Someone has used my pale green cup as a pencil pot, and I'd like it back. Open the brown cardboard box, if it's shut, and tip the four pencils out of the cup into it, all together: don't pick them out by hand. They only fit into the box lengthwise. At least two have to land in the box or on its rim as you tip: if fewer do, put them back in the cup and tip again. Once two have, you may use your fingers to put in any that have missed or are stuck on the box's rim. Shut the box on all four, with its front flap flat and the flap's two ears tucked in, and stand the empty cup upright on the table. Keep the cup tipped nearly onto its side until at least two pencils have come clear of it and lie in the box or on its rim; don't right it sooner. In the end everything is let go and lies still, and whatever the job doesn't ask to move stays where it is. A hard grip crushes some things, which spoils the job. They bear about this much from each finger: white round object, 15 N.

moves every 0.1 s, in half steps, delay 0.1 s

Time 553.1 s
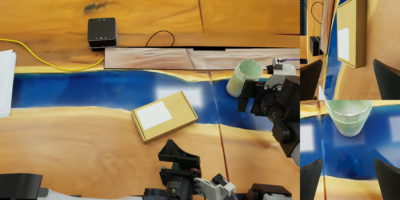C563 R583648330505557582600501493086 L519648287533543584523583448086

hold
hold
hold
hold
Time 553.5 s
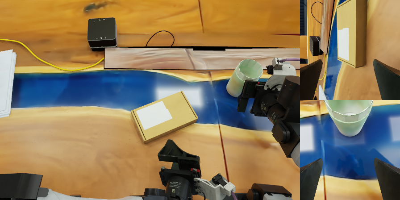C563 R583648330505557582600501493086 L519648287533543584523583448086

hold
hold
hold
hold
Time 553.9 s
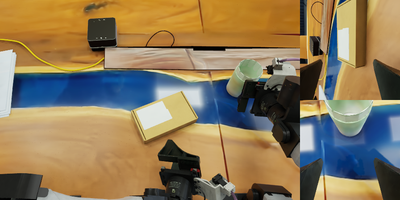C563 R583648330505557582600501493086 L519648287533543584523583448086

hold
hold
hold
hold
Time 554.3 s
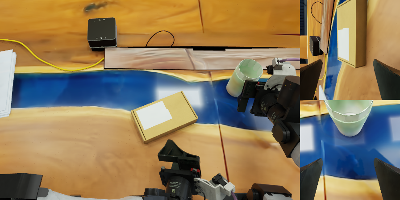C563 R583648330505557582600501493086 L519648287533543584523583448086

done
